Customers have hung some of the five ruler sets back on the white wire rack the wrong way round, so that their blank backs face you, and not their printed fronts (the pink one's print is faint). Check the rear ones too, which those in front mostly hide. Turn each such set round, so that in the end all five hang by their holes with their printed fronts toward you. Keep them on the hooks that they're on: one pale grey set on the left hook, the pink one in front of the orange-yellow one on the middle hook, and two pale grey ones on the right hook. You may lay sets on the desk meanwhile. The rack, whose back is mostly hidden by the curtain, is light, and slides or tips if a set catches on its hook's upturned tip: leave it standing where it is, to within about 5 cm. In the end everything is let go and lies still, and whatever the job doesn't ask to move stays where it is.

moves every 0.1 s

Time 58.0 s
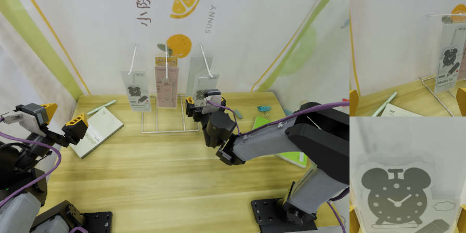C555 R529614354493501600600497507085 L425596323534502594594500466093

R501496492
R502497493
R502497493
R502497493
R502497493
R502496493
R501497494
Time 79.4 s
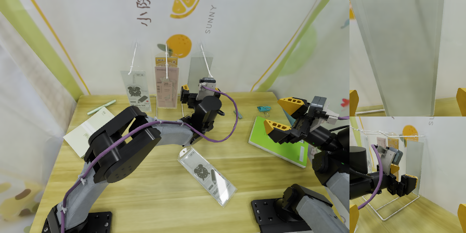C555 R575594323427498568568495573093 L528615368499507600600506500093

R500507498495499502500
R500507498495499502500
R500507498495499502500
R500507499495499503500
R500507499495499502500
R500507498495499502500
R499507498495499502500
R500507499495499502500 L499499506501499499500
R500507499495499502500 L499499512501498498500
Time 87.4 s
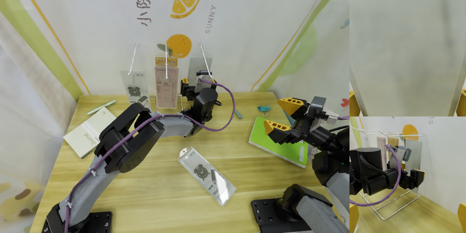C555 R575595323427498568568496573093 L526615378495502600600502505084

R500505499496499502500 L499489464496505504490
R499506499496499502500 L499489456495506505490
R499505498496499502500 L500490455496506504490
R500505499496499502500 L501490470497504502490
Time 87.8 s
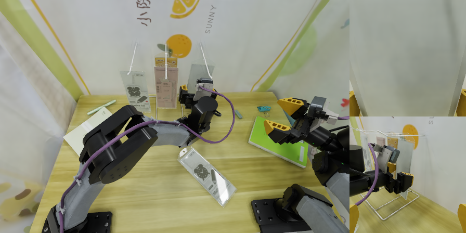C555 R575595323427498568568496573093 L525615366501507600600508499084

R500505499496499502500 L500490473498504502490
R499506499496499502500 L499490475498504502490
R499505499496499502500 L498491473497504502490
R500506499496499502500 L501491479498503501490
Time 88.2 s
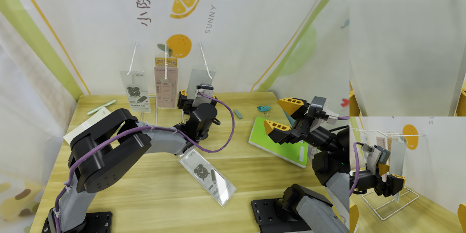C555 R575595323427498568568496573093 L524615359504509599599511495084

R500505499496499502500 L502491483498503501490
R499505499496499502500 L501491485
R499505499496499502500 L500491484
R500505499496499502500 L501492484499502501490
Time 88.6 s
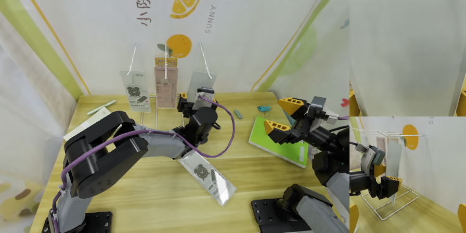C555 R575595323427498568568496573093 L525615355507510599599512492084

R500505499496499502500 L500492485499502501490
R499506499496499502500 L500492486
R499505499496499502500 L500492487499502501490
R499505499496499502500 L500492488
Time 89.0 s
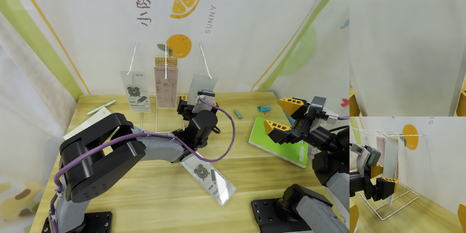C555 R575595323427498568568496573093 L525615352508510599599513490084

R500505499496499502500 L500492491
R500505499496499502500 L500492493
R499505499496499502500 L500492495
R499505499496499502500 L500492495
R500505499496499502500 L500492495
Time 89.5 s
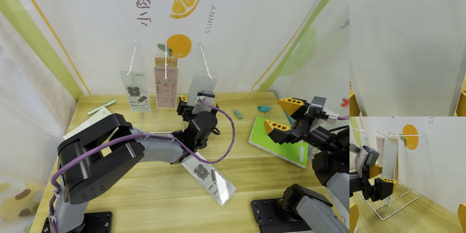C555 R575595323427498568568496573093 L525615351509511599599513490084

R500505499496499502500 L500492495
R499506499496499502500 L500492496
R499505499496499502500 L500492497
R500505499496499502500 L500492499
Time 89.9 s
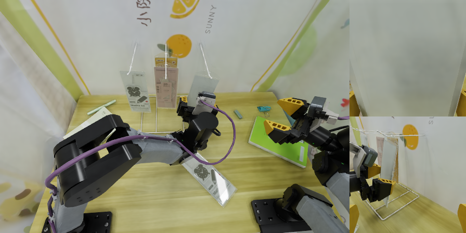C555 R575595323427498568568496573093 L525615350509512599598515489084

R500505499496499502500 L500492500
R499505499496499502500 L501493501
R499505499496499502500 L501493501501500497490
R500505499496499502500 L501492501501500497490
R500505499496499502500 L501492501501500497490
R499505499496499502500 L501492501501500497490
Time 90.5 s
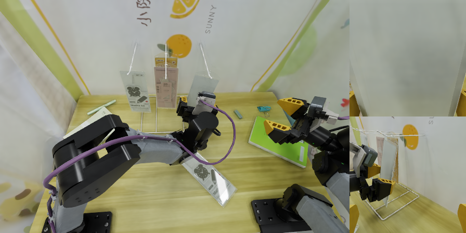C555 R575595323427498568568496573093 L524615350509513599598515489084

R499505499496499502500 L501492501501500497490
R499505499496499502500 L501493501501500497490
R500505499496499502500 L501492501501500497490
R500505499496499502500 L501493501501500497490
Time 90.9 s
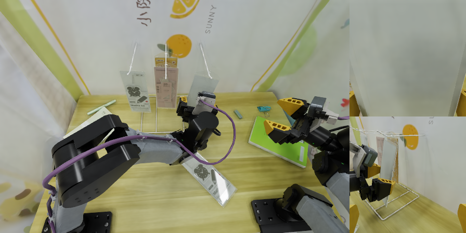C555 R575595323427498568568496573093 L524614350509513599598516489084

R500505499496499502500 L501493501501500497490
R499505499496499502500 L501492501502500497490
R500505499496499502500 L501493501502500497490
R500505499497499502500 L501493501502500497490
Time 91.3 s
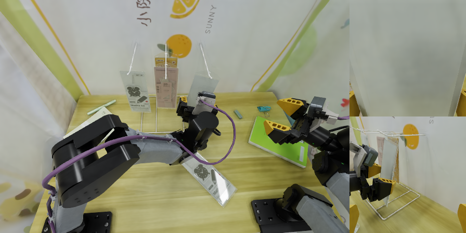C555 R575595323426498567568496574093 L524614350509513599598516489084

R500504499497499501500 L501493501502500497490
R500504499497499501500 L501492501502500497490
R500503499 L501493501502500497490
R500502500 L501493501502500497490
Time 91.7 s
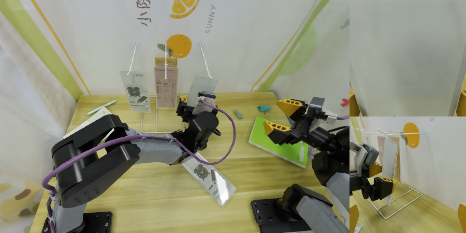C555 R575596323426499567567499574093 L524614350509513599598516489084

L501493501502500497490
L501493501502500497490
L501492501502500497490
L500492497501500497490
L498492493
L497492490501501498490
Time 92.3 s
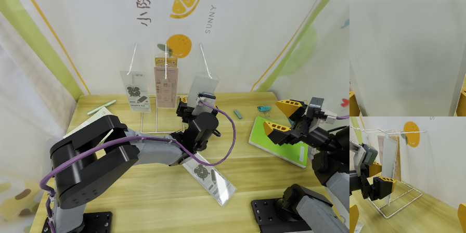C555 R575596322426499567567500574093 L524614348510513599598516488084

L496491489
L497490490501501498490
L498488490501501497490
L499488489501502497490
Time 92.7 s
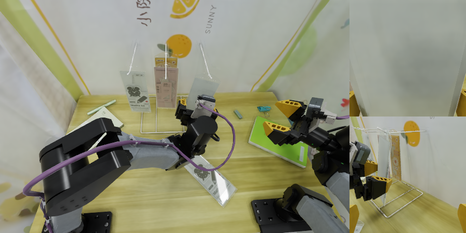C555 R575597322426499567567500574093 L523613345512514598598516486084

L500488489501502497490
L500489489501502497490
L501490490501502497490
L501489490501502497490
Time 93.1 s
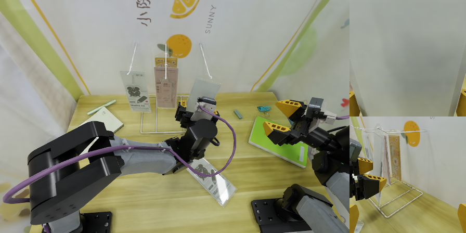C555 R575597322426499567567500574093 L524611341515513598597516483084

L502488490502502496490
L501488490501502496490
L501490490501502497490
L501490491501502497490
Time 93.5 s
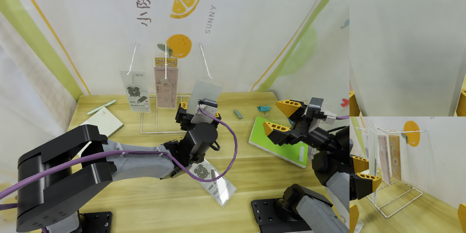C555 R575597322426499567567500574093 L524609337517513598597515481084

L500492492501501497490
L501493492501501497490
L500493493501501497490
L500493496501501497490
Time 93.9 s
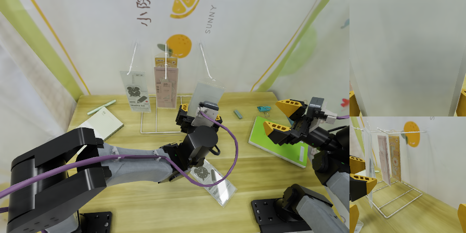C555 R575596323426499567567500574093 L525608334520513597597515479084

L499493499501500497490
L499493500501500497490
L500494500501500497490
L500494501
L500494501501500497490
L500494501501500497490
L500494501501500497490
L500494501501500497490
L500494501501500497490
L500495501
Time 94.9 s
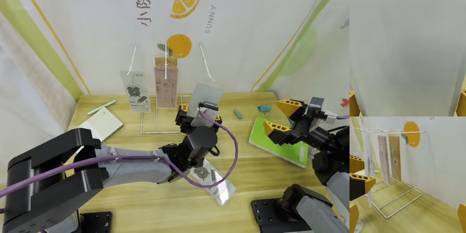C555 R575596323426499567567500574093 L524607334520512597597514479084

L500496501
L500497501
L500498501
L500498501
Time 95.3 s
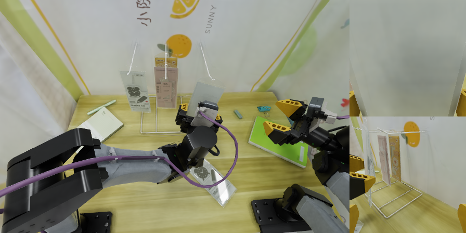C555 R575596323426499567567500574093 L524607334520512597597513479084

hold
hold
hold
hold
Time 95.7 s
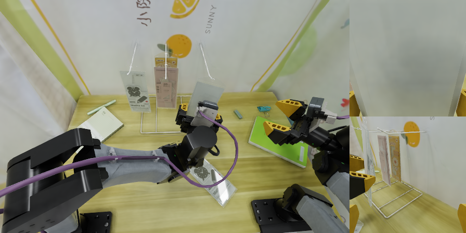C555 R575596323426499567567500574093 L524606334520511597597512479084

hold
L499501494500508499490
L498502488500515498490
R486498494501496500500 L498502485500519498490
R472497489502491501500 L500498488500520497490
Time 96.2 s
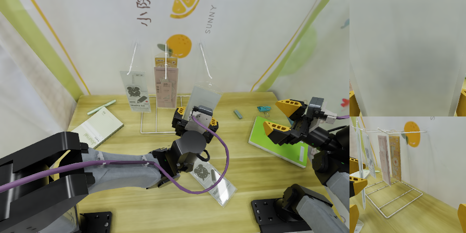C555 R574596322424499565565499576093 L522608330532512594594511467084

R460496485502487501500 L502497490501519497490
R469498488501491501500 L503497494501514498490
R472499490501493501500 L504498492501514499490
R470501490500493502500 L503499491501515499490
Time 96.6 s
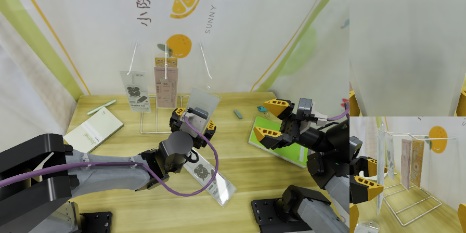C555 R562594317415497552552496585093 L522608327546512588588507454084

R461501487499490502500 L500500490501517499490
R472501491499494502500 L501499493501514499490
R474500493500496502500 L503498493502514499490
R471499494501495502500 L503498490502516499490
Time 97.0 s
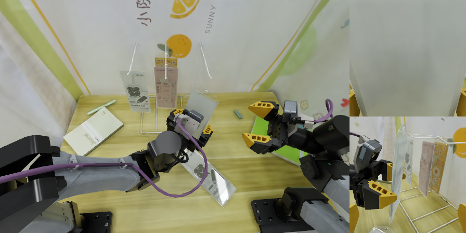C555 R551593312408497540540496592093 L521608324557512581581505442084

R462497489502491502500 L501499488502517499490
R473496494502495502500 L501497492502514499490
R474493496503496502500 L502496491503515498490
R470488495505495503500 L502497489503516498490
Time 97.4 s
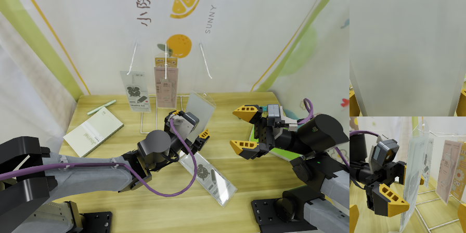C555 R540595308404498528528498596093 L520609321568511573573503432084

R461486490506491503500 L500499487503518498490
R473488494506495503500 L502497490503514499490
R475487498506496503500 L502495487503517498490
R474486499505496503500 L501495484503520497490
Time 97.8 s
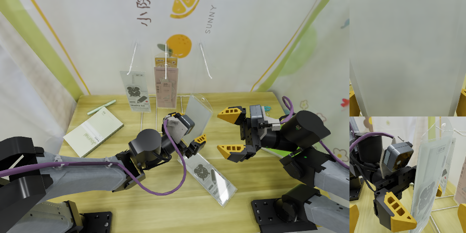C555 R530595305401498517517499599093 L519610318577511562563501422084

R476485499505496503500 L500497487503518498490
R477488501504496502500 L500498485503520498490
R481491503503497501500 L501497482503521497490
R482489502503497502500 L500498483503519497490
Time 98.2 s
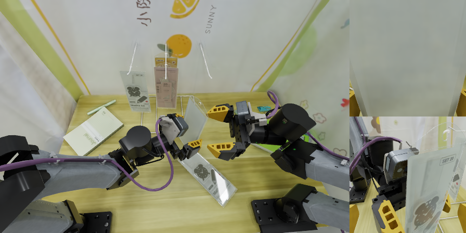C555 R523594305400500510510501600093 L518610315587509549549499413084

R489491501504499502500 L500497482503520497490
R495493500504501502500 L500496482503520497490
R497493500504502503500 L499498483503520497490
R497493500504502503500 L500500487502515498490
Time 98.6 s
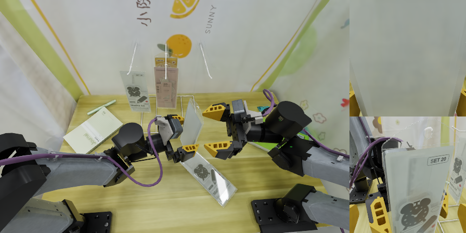C555 R521594305400500508508502600093 L517609311594505534534499406084

R498493500504501503500 L501502487502514499490
R498493501504501502500 L500505488501513500490
R498494501504501502500 L498508489500514500490
R498494500504501502500 L497510490499514500490
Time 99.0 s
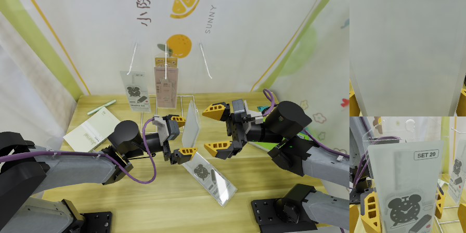C555 R521593305400500508508501600093 L516607307597502522522501403084

R498495500504501502500 L499511491499512501490
R498495500503501502500 L500513493498508501490
R498495500503501502500 L501512496498505502490
R499495500503501502500 L501513500498503502490
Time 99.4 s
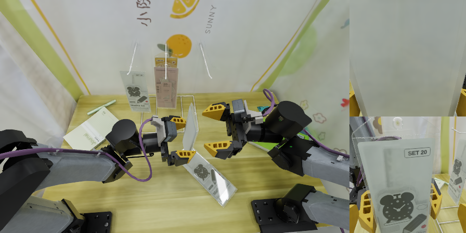C555 R521593305400500508508501600093 L516606305599501515515501401084

R499495500503501502500 L500514502497501502490
R498495500503501502500 L500514503497501502490
R498495500504501502500 L500513503497500503490
R498495500504501502500 L500514503497500503490
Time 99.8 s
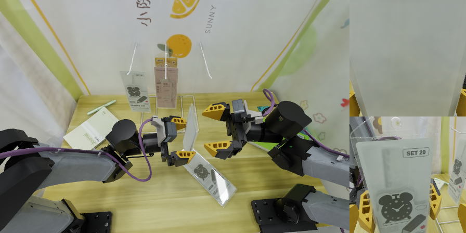C555 R521593305400500508508501600093 L516606305599500514514501401084

R498495500503501502500 L500514503497500503490
R499495500503501502500 L500514503497500503490
R499494500504501502500 L500514503497500503490
R498494500503501502500 L500514503497500503490
R499495500503501502500 L500514503497500503490
R499494500504501502500 L500512503497500503490
R499495500503501502500 L500508502
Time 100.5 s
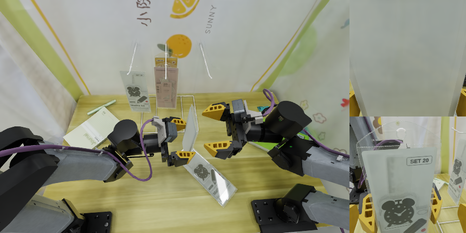C555 R521593305400500508508501600093 L516609305599502514514500401084

R498494500503501502500 L500504501
R498494500503501502500 L500504501
R499494500504501502500 L500504501
R499494500504501502500 L500504501
R498494500503501502500 L501504501
R498494500503501502500 L501504501
R499494500503501502500 L501504501
R499494500503501502500 L500503500
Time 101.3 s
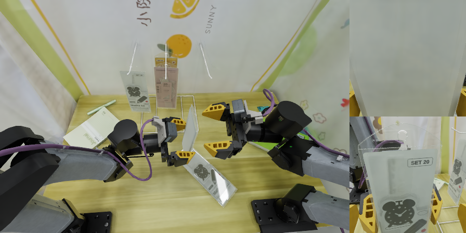C555 R521593305400500508508501600093 L516609305599502514514499401084

R499495500503501502500 L500503500
R498495500503501502500 L500502501
R499494500503501502500 L500502500
R491497500502499501500 L500502501
R485498499501497500500 L500502500
R483499499501497500500 L500502500
R486497498502498501500 L501502500
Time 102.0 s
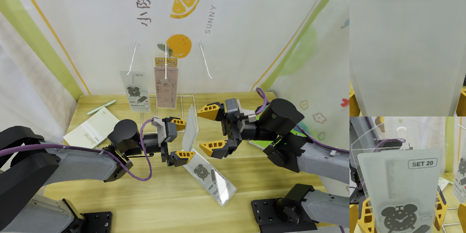C555 R517594305400501505505503600093 L516609305599502514514499401084

R489496498502498501500 L501502500
R489495500502499501500 L501502500
R488494501503499502500 L500502500
R488496500502499501500 L501502500
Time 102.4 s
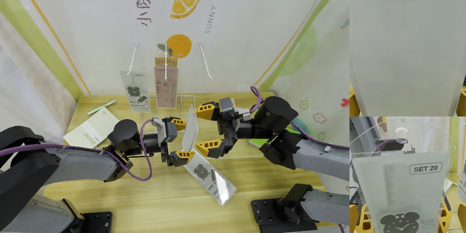C555 R515594305400502502502503600093 L516609305599502514514499401084

R490497500 L501502500
R491495500503499502500 L500502501
R490495500503499502500 L500502500
R491496499503499502500 L500502500
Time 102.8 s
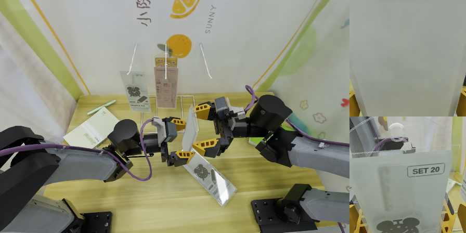C555 R512595306400503500500505600093 L516609305599502514514499401084

R493494498503500502500 L501502500
R496493498504500502500 L501502500
R496493499504501502500 L501502500
R497494499503501502500 L501502500
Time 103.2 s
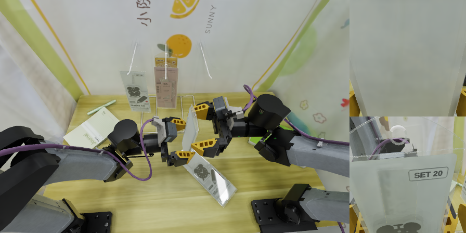C555 R511594305400503499499504600093 L516609305599502514514499401084

R497495499503501502500 L501502500
R497496499503501502500 L500502500
R497496499503501502500 L500502500
R497496499503501502500
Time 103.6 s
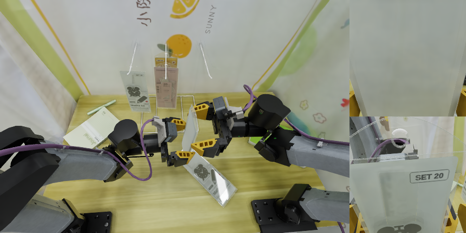C555 R511594305400503499499504600093 L516609305599503514514499401084

R497496499503501502500
R497496499503501502500
R498496500503501502500
R499497501
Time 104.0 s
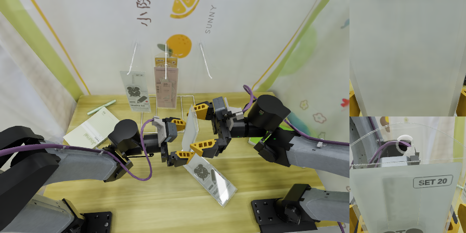C555 R511593305400502499499503600093 L516610305599503514514499401084

R500498501
hold
R500500500500500500474
R500500500500500500474
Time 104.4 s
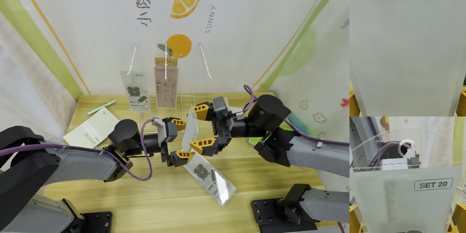C555 R511593305400501499500502600084 L516610305599503514514498401084

R500500501500501500483
R500500501500501500483
R500500501500501500483
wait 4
L501500500501500500514
L501500500501500500510
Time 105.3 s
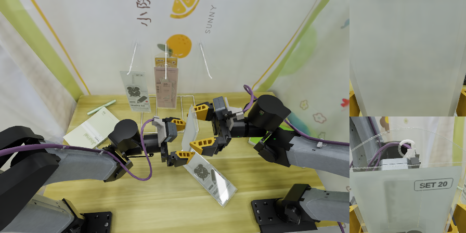C555 R511593305400501500500502600084 L516610305599503514514499401088

L501499500501500500508
hold
R500500497
R500500497
R500500497
R501500498
hold
R501500498
R501500498
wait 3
L485500499
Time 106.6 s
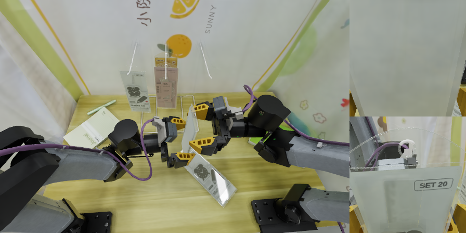C555 R510593306400501501501502600084 L516610305599503514514499401093

L470500497
L470500495
L465494492501498499500
L464491491501497499500
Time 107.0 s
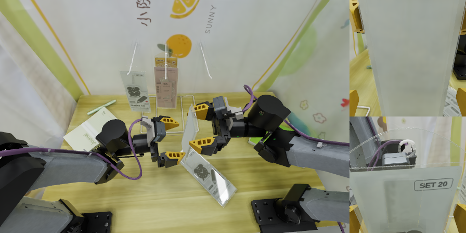C555 R510593306400501501501502600084 L509610306599504516516499401093

L459492492500495499500
R503500502500504500490 L457491495500492500500
R505500505500509500490 L458493496498490501500
R507501509500515500490 L456494496497488501500
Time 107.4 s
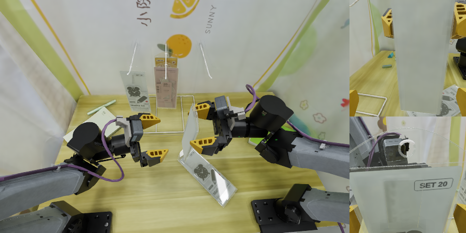C555 R511592305400500504504500600084 L493603306596500528528503404093

R505505510499514500490 L467499496496491501500
R505508512498516499490 L467504497494491502500
R505509515497518498490 L465506498492490502500
R507506516498520499490 L458502499493487502500
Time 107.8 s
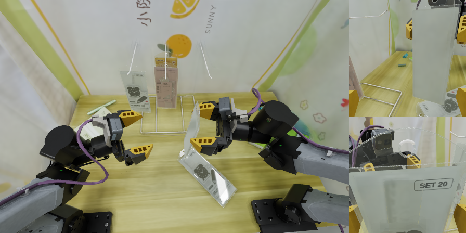C555 R513591307401499516516499599084 L481598308591499541541504409093

R506505514498518499490 L469504497493491501500
R507508516497518498490 L470508497492491501500
R508511516496520498490 L467510498490490501500
R509511517496521498490 L459506499491487500500
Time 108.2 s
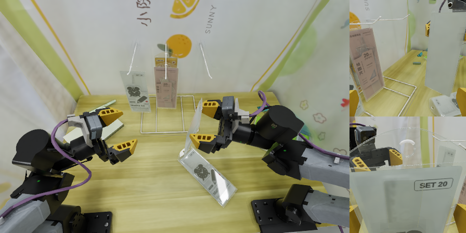C555 R514590309404498528528499596084 L471596309585499552552504415093

R508511515496518498490 L470504496493491500500
R510510519496522498490 L486508495492498500500
R513510521496526498490 L499510496493502499500
R515510522497530499490 L501507497495502499500
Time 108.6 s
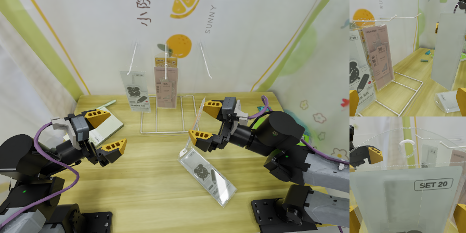C555 R515590312411498545545499589084 L463595308581501559559502419093

R518509525497533499490 L500503498
R520509527497535499490 L500503498
R522508528497536500490 L500503498
R523507528498536500490 L500502499
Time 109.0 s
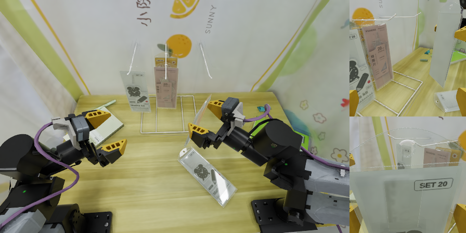C555 R518591317426499567567499574084 L463595308581501559559502419093

R523507528498537500490 L500502499
R523504528499537501490 L500502499
R523497527500537503490 L500502498
R523488527502536505490 L500502499
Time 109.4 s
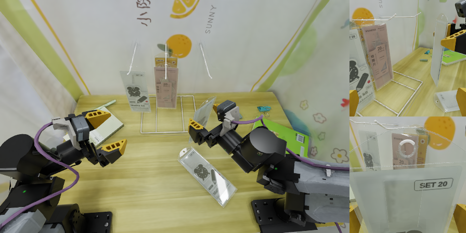C555 R522597323449504586586496551084 L464595308581501559559502419093

R522482527503536507490 L500502499
R520482527504534507490 L500502499
R518486525503531506490 L500502499
R516489521502526505490 L500502499
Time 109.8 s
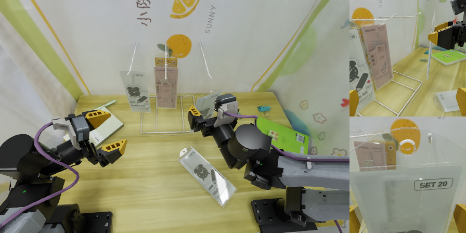C555 R526595330475501597597497525084 L464595308581501559559502419093

R513490517502519504490 L500502499
R509491514502514504490 L500502499
R506493514501511503490
R505495514501510502490
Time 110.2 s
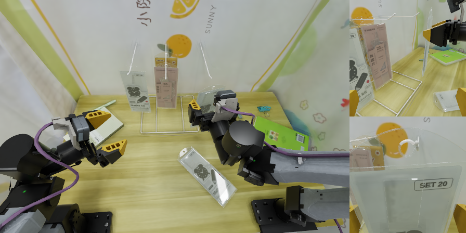C555 R527593333485500599599498515084 L464596308581502558558501419093

R505495515501509502490
R504497514501508501490
R503497512501507501490
R503497509501506501490
